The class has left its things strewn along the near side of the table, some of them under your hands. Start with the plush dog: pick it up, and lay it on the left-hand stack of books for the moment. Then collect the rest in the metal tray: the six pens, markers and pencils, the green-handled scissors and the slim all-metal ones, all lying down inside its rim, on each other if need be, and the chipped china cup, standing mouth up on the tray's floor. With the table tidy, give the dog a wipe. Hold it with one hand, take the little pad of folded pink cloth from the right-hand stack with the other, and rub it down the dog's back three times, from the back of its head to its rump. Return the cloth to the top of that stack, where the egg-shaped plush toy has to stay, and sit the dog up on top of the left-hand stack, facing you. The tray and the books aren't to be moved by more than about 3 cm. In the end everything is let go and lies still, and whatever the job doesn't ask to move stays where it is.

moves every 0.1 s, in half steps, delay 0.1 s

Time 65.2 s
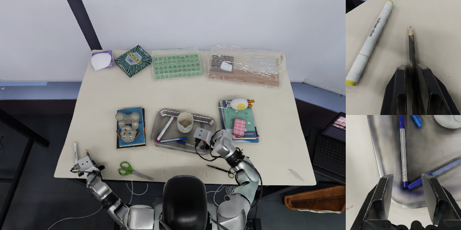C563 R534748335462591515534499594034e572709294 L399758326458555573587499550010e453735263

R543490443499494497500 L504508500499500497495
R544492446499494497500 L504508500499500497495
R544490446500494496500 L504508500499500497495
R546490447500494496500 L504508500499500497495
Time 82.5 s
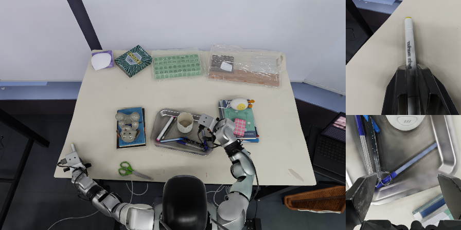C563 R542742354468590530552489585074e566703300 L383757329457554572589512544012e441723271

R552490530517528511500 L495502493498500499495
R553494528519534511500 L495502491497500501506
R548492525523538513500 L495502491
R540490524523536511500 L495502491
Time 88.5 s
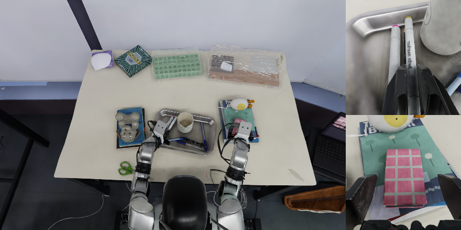C563 R577742360523556580597498474074e556729286 L495754364547555569585492448012e467730288

hold
hold
L502498501500500500528
L502498501498500499528
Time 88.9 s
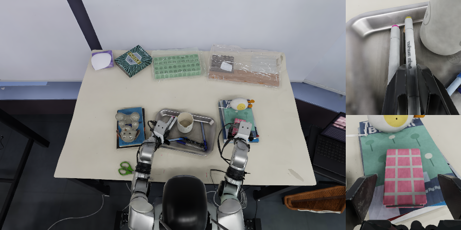C563 R577742360523556580597498474074e556729285 L495754364547555569585492448023e466730288

L498464495497504501517
L496428489497506505500
L495436478495514515500
L499470466490524522500
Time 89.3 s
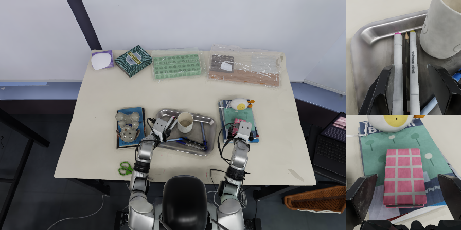C563 R577742360523556580597498474074e556729285 L493745363546560566583498444039e463726291

L497500461485528526500
L499506462484530528500
L499508462484530528500
L496508462484528528500
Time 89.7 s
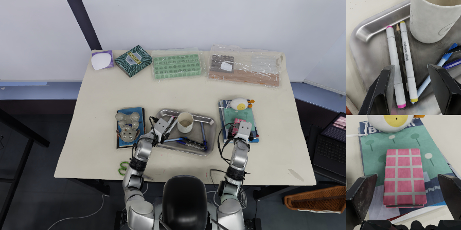C563 R577742360523556580597498474074e556729285 L493745356545573552571506430039e458721293

L492508463486528529500
L489508463486528529500
L483508463488530530500
L479508461489530528500
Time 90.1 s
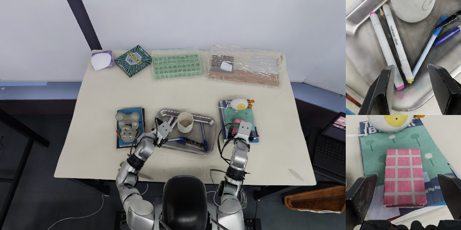C563 R577742360523556580597498474074e556729285 L491747350538584538555512417039e453715295

L474508463491530527500
L473506465493530528500
L463504466496530527500
L456504467498532528500
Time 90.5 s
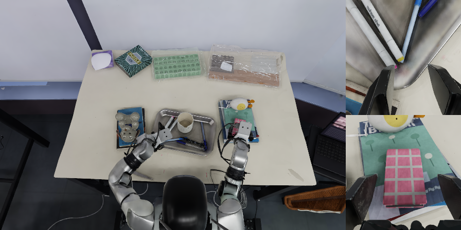C563 R577742360523556580597498474074e556729285 L485749342529592527535516408039e447709294

L450504467499532526500
L448500466499534524500
L444496459498536519500
L443494452495538515500
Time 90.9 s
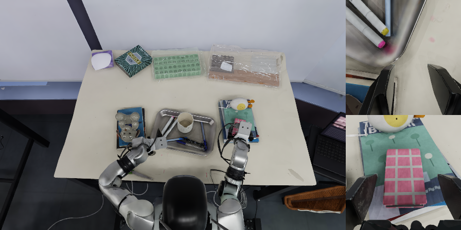C563 R577742360523556580597498474074e556729285 L475751333520596518512516402039e440703288

L448488448493538510500
L454484444491538505500
L472484462494526499500
L477478460492524494500
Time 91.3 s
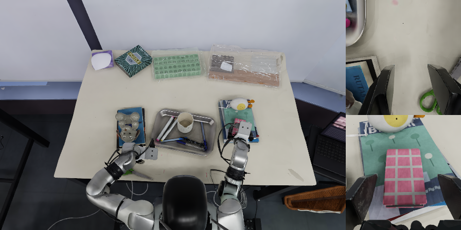C563 R577742360523556580597498474074e556729285 L467750324518598509492510401039e435698281

L471476450488526492500
L473478460490520493500
L480480464490520493500
L475482464490518493500
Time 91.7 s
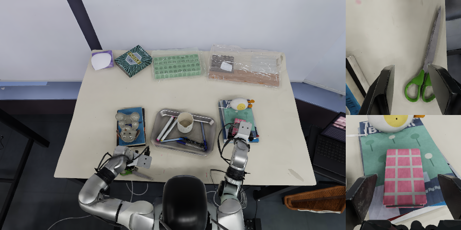C563 R577742360523556580597498474074e556729285 L463748313522598496475501403039e432693274

L475484470494514495500
L487502485498508495500
L492516494499504497500
L490524497
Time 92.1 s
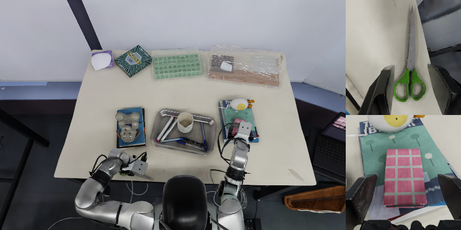C563 R577742360523556580597498474074e556729285 L461748309524597490468498405039e431691272

L487522498500500500500
L488512503
L490508506
L492510507
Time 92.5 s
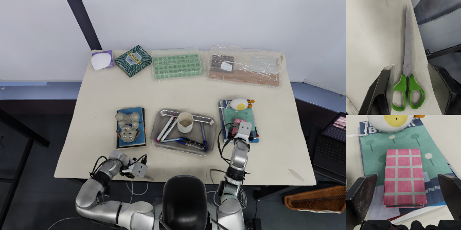C563 R577742360523556580597498474074e556729285 L461752307525596489466498406039e431693272

L493514505
L490514506
L492514507
L490508506
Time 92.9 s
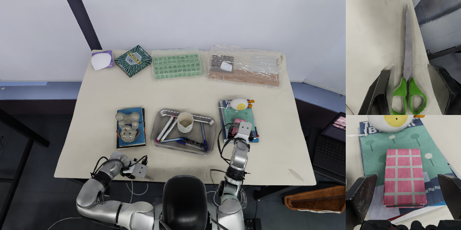C563 R577742360523556580597498474074e556729285 L462755307525596489466498406039e431694272

L490504506
L489500508501494503500
L489498508
L489496508
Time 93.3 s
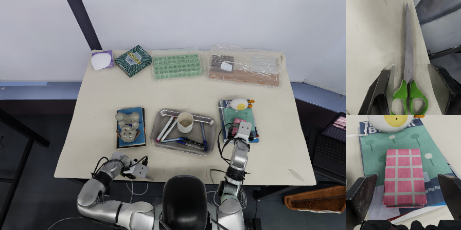C563 R577742360523556580597498474074e556729285 L462755307525596489466498406039e431694272

L489496508504494502500
L489496508504494502500
L488496507504494502500
L489496508
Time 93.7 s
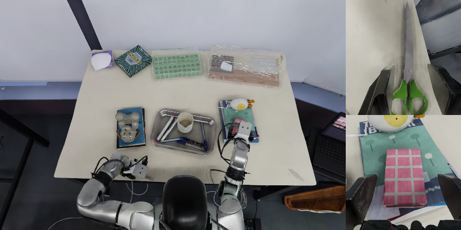C563 R577742360523556580597498474074e556729285 L461756307525596489467498406039e431694272

L489496508
L489496508
L490496506
L490496506
L490496506
L488510510501500503495
L488524512501502503495
L486526511501500503492
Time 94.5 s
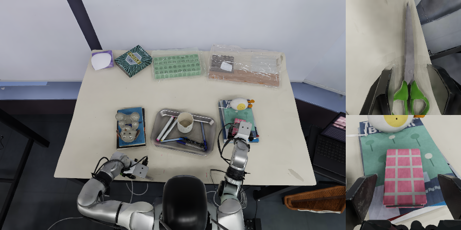C563 R577742360523556580597498474074e556729285 L462758308525596489464498407035e431695273

L484520510503498504492
L488512507504496502492
L488504507502496501492
L489504504501494503492
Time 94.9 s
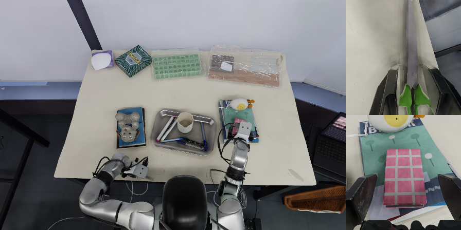C563 R577742360523556580597498474074e556729285 L461760308524596488463498407024e432697274

L491504505501492503492
L491502505501492503492
L490502506502494501492
L490504506502494501493
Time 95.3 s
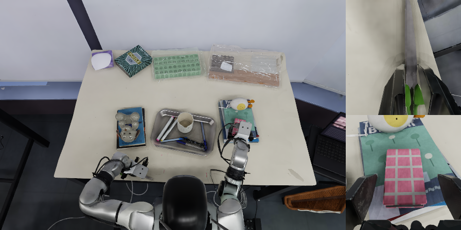C563 R577742360523556580597498474074e556729285 L461760308524596488462498407013e432697273

L492502507502494501494
L494470508502492501495
L496438509502492501495
L524436523505488494506
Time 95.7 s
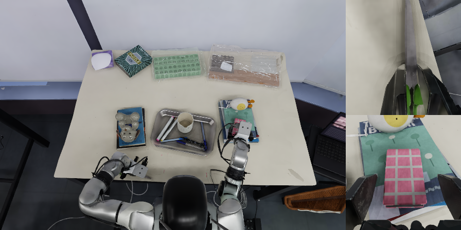C563 R577742360523556580597498474074e556729285 L461755309523597489464498407013e432696274

L551452538511484486500
L554470540510484485500
L554480544511482486500
L559488549511480486500
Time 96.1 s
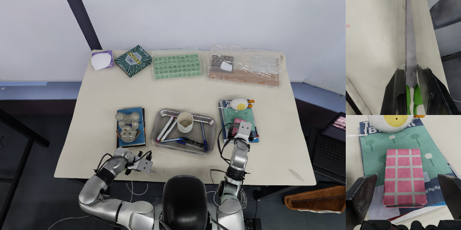C563 R577742360523556580597498474074e556729285 L470750314531595495469505405013e433697276

L561492552511480486500
L558492555511480487500
L553492559511482492500
L549494559509482495500
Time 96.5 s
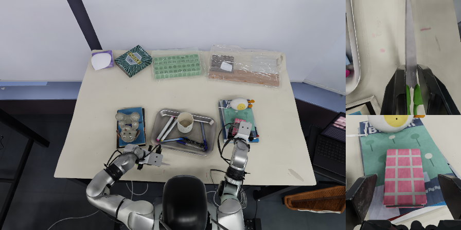C563 R577742360523556580597498474074e556729285 L485749323540591503477513404013e438702285

L545492564506484501500
L541490567503486504500
L538488568502488505500
L537490567500494509500
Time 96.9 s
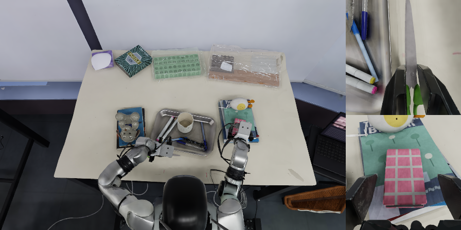C563 R577742360523556580597498474074e556729285 L496748333539592506479515403013e448705295

L538488568499500511500
L534488563498502513500
L532490558500506513500
L527492553500510513500
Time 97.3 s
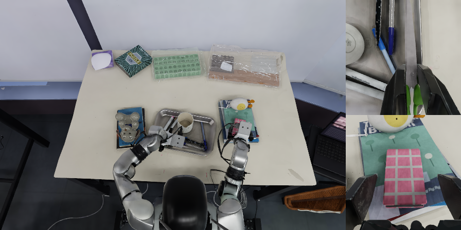C563 R577742360523556580597498474074e556729285 L504747341533594503473513404013e459703303

L521494544499510511500
L510508534499506506500
L503516526500502504500
L503516521
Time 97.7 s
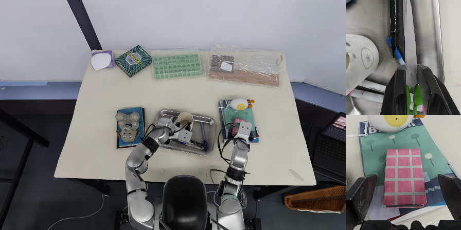C563 R577742360523556580597498474074e556729285 L508749346528596499465510407013e469701306

L503510521502500501500
L501502516
L498502513
L496504509
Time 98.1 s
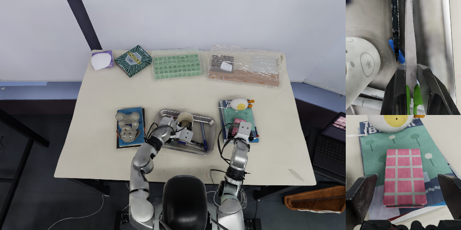C563 R577742360523556580597498474074e556729285 L509751347527596499463509407013e474702307

L497508510
L497510507
L497510505
L497504505
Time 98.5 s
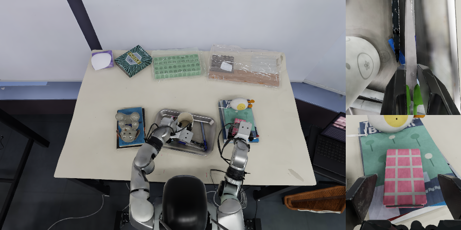C563 R577742360523556580597498474074e556729285 L509754348527596499463510407013e474703307

L499498506
L499496506
L499496506
L499496506
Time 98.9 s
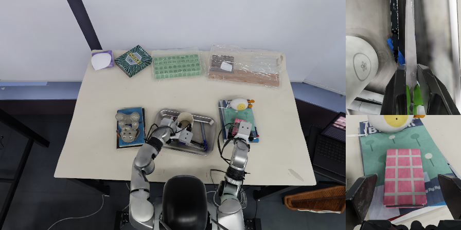C563 R577742360523556580597498474074e556729285 L509754348527596499464510407013e474703307

L499494506
L497494505
L497494505
L499494506
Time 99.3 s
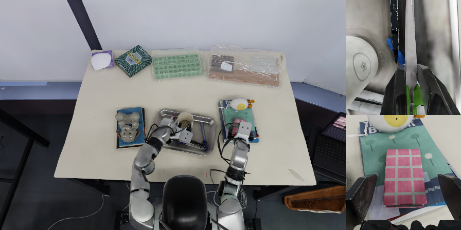C563 R577742360523556580597498474074e556729285 L509754348527596499463510408013e474703307

L497494507
L497494507
L497494505
L497494507
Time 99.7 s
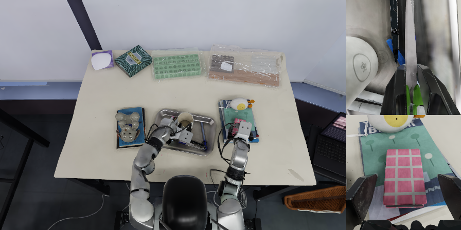C563 R577742360523556580597498474074e556729285 L509754348527596499463510408013e474703307

L499494506503496499521
L497494507503496499521
L492458507504500500512
L485426508506502501500
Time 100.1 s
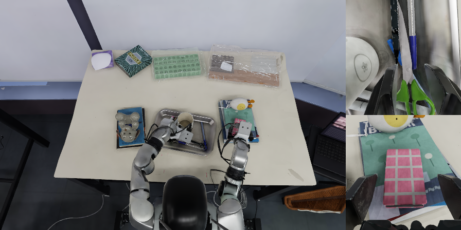C563 R577742360523556580597498474074e556729285 L508751348526597501462511408033e471702306

L478444509516512499500
L476482508525522499500
L472508511530530499500
L472512513532532502500
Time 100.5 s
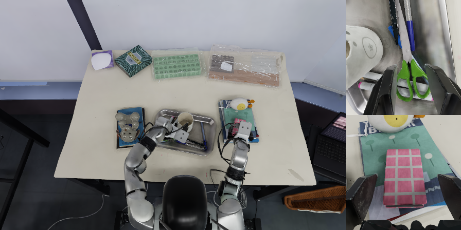C563 R577742360523556580597498474074e556729285 L503749349525596509452520415033e465701305

L467508513532534502500
L462500510532534502500
L455488505530534501500
L453478501530536503500
